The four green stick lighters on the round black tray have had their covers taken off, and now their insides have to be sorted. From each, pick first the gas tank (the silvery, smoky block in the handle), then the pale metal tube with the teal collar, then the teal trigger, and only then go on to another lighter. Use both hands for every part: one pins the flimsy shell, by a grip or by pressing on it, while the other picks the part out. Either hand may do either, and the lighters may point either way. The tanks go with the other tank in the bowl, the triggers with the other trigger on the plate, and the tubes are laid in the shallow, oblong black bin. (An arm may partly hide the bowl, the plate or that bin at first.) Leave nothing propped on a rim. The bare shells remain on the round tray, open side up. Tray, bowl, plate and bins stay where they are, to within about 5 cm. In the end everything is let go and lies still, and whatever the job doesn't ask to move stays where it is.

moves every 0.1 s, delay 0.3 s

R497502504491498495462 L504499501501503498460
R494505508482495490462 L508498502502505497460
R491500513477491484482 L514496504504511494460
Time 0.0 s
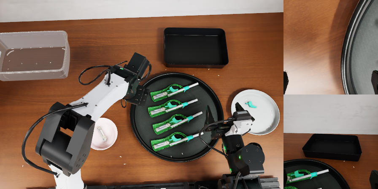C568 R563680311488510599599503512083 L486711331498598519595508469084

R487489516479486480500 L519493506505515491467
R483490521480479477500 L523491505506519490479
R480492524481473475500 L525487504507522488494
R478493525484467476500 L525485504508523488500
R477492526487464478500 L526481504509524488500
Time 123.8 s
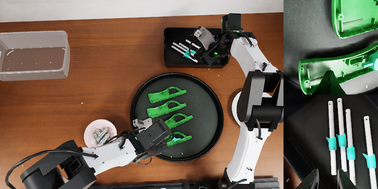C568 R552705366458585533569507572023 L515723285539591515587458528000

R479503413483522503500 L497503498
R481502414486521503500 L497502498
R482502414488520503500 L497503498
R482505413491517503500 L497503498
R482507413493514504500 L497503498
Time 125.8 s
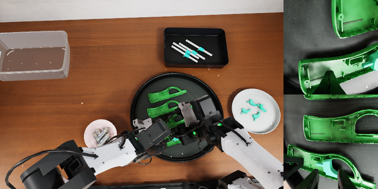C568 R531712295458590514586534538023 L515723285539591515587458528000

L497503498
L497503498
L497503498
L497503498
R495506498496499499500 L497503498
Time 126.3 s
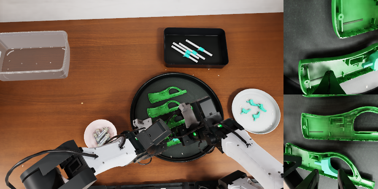C568 R531712294458590515586534538023 L515723285539591515587458528000

R491510497493498498500 L497503498
R489512498491498497500 L497503498
R491504503495499499500 L497502498
R491499509498500500500 L497503498
R492500510498500500500 L497503498
R492503509497499499500 L497503498
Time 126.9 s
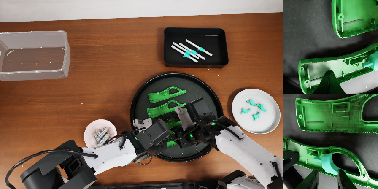C568 R530717291462592505586534537023 L515723285539591515587458528000

R493503508 L497502498
R493503507497499499500 L497503498
R493503509498499499500 L497503498
R493503508 L497503498
R495503506 L497503498
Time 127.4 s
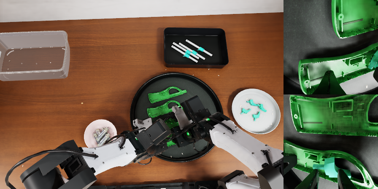C568 R529719291464593501587534537023 L515723285539591515587458528000

R495503505 L497503498
R496503505 L498502498
R496503505 L497503498
R496503505 L497503498
R496503505 L497502498
R496503505 L498503498
R496503505 L498503498
R496503505 L497503498
R496503505 L498502498
R496503505 L497503498
R496503505 L498503498
R496503505 L498502498
R496503505499499500484 L498502498
R496503505499499500484 L498502498
R494502503498499501493 L498502498
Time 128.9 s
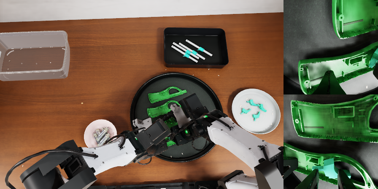C568 R528719292464593500587534536023 L515723285539591515587458528000

R497504502 L498503498
R498504502 L498502498
R498505502 L498503498
R498505502 L498503498
R498505502 L498503498
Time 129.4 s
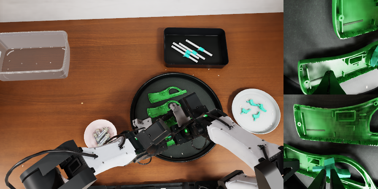C568 R527719293463593500587534536006 L515723285539591515586458528000

R498505502 L498503498
R498505502 L498503498
R498505502 L498503498
R498505502 L498503498
R498505502 L498503498
R498505502 L498503498
R498505502 L498503498
R498504502499500499517 L498503498
R498504502499500499517 L498503498
R500500502501500500509 L498503498
R504497504504501500500 L498503498
R506487504510501502500 L498503498
R508478505514501505500 L498503498
R510482508512502504500 L498503498
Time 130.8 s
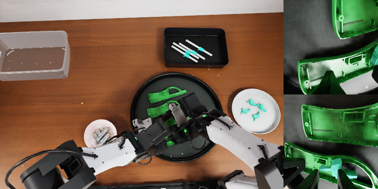C568 R526718292461592500585536537023 L515723285539591515586458528000

R512492508507503502500 L498502498
R511502505 L498502498
R507502504 L499502498
R503500505 L499502499
R503499505 L499502499
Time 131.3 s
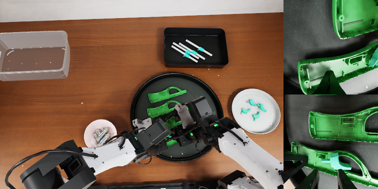C568 R529713293458590512585535539023 L515723285539591515586458528000

R503499504 L499502498
R503499504 L498502498
R502499503 L498502499
R501499502 L499502499
L499502498
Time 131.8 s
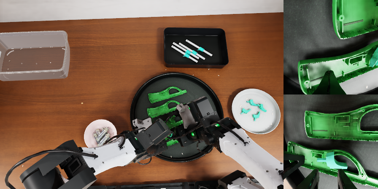C568 R530713293458590512585535539023 L515723285539591515586458528000

L499502499
L498502499
L499502498
L499502498
L499502499
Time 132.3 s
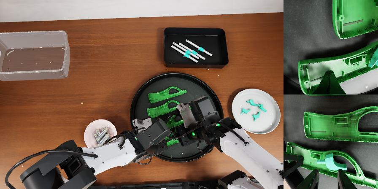C568 R530713294458590513585534540023 L515723285539591515586458528000

L498502499
R496506500499493498500 L499502499
R493510500498488496500 L499502499
R492512500498486495500 L499502498
R491507503498489497500 L499502498
R490504504498492498500 L499502499
R491505504497495498500 L498502499
R491504503497496498500 L498502499
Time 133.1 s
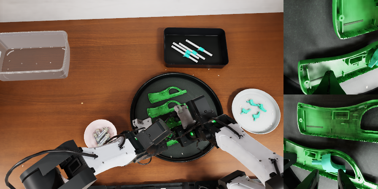C568 R530717293461592506583532546023 L515723285539591515586458528000

R492504503497497498500 L499502498
R492505503497497499500 L499502498
R492504502497497499500 L499502499
R493502502498497499500 L498502499
R493501501 L499502499
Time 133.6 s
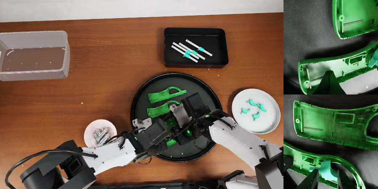C568 R529720294464593500583532547023 L515723285539591515586458528000

R494500501 L499502498
R494500501 L499502498
R494500501 L499502499
R495500501 L498502499
R496500501 L499502499
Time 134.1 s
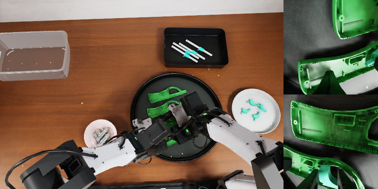C568 R529720294465594499582532547023 L515723285539591515586458528000

R498500501 L499502498
L499502498
L499502498
L499502499
L498502499
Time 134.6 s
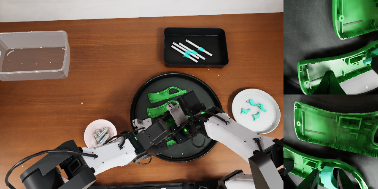C568 R527720294465594498582532548023 L515723285539591515586458528000

L499502498
R499499501500500501484 L498503498
R499499501501500501484 L497503498
R500500500500500500492 L497504497
R502501498499501499493 L497503497
R502501498499501499493 L497503497
R502501498 L497503498
R502501498 L498503498
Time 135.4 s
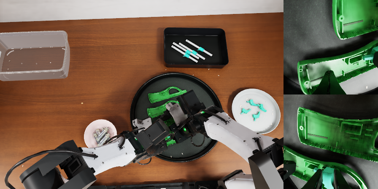C568 R527720295464593499581532549014 L515723285539591515586458528000

R502501498 L498503498
R502501498 L498503498
R502501498 L497503497
R502500499 L498503497
R501500499 L498503498
L498503498
L498503498
L498503498
R500496499502500501490 L498503498
R500491499504500503490 L498503498
R501481499509500505490 L498503498
R502474499513500507490 L498503498
R521472504517509507490 L498503498
R540473508520517505490 L498503498
R562481514518528500490 L498503498
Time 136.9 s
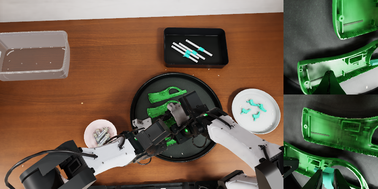C568 R527715295461592506580531551014 L515723285539591515586458528000

R573487517516534497490 L498503498
R579495518508537493490 L503493500500500498500
R580497517502538490490 L508483503503500496500
R580498518495536490490 L509474504504500493500
R582494521491535490490 L508466504506500490500
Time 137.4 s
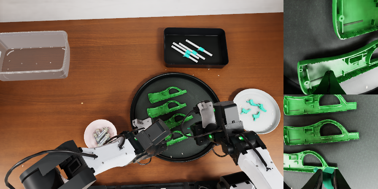C568 R551706300470585542595522523014 L515723285539591515586458528000

R583490527490532491490 L509461505508500488500
R584492527489530492490 L511458506509500487500
R577506524485525494490 L511464507507500489500
R570519520481520497490 L511469507506500490500
R548529513482513500490 L511474507505500492500
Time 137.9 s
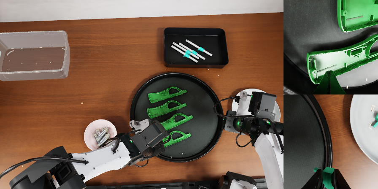C568 R583706307500594534596510473014 L513719284542589517585455527000

R530531508485507501490 L511476506505500492500
R515523505490503501490 L512477507505500493500
R511515505494502501490 L512477507504500493500
R509506505 L513477508505500493500
R508501505 L513477508505500493500
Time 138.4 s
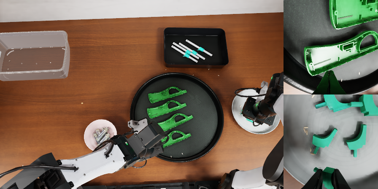C568 R600718312502600508590501456014 L512717283544588518584453526000

R507498504 L513479508504500493500
R507498504 L511484507503500495500
R507498504 L510487506502500496500
R505499503 L508490505502500497500
R503500501 L504494503
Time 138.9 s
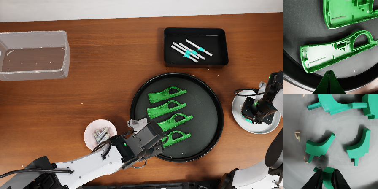C568 R601720312502600505590500456014 L514713284547586521582449525000

R502500501 L502498501
hold
hold
hold
hold
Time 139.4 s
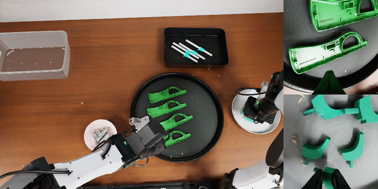C568 R602720312503600506589500454014 L515711286549585522581447524000

R500500501501500500516 L498497499501500499530
R500499501501500500516 L495494498501500498530
R500493500503500498511 L490490495503499496518
R499487499505500497500 L483490491503499495500
R497472495510500495500 L477494487503499496500
R494460490514500493500 L474498486502499496500
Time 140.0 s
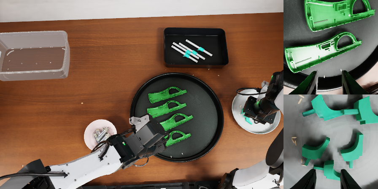C568 R602719313503600506589500454029 L516705286554580526577441522029

R490457482517500491500 L477502489501499498500
R487460476517500491500 L481507490500499499500
R487473476513500493500 L486513491
R489483480510500495500 L488517492497500504500
R491497484504500498500 L490517494497500504500
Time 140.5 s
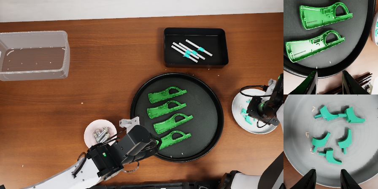C568 R601704310513596526589500454029 L511698284561572532571432519029

R493504489 L491517494497500504500
R495507492 L491517494497500504500
R495507492 L491517494497500504500
R495506493 L493513495497500503500
R495506493 L496508497
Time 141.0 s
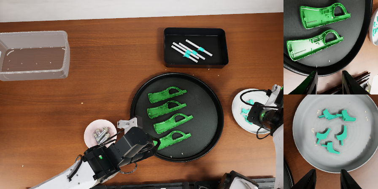C568 R599698307518592536589501454029 L510699283561572532571432519029

R497504495 L498505498
R498502497 L498504499
L499503499
L499502499
L500502499
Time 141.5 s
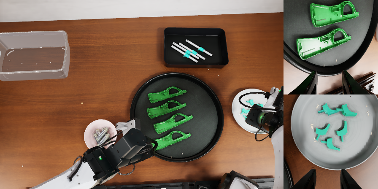C568 R598700305517592534589501454029 L508702282559574531572434520029

hold
hold
hold
hold
hold
hold
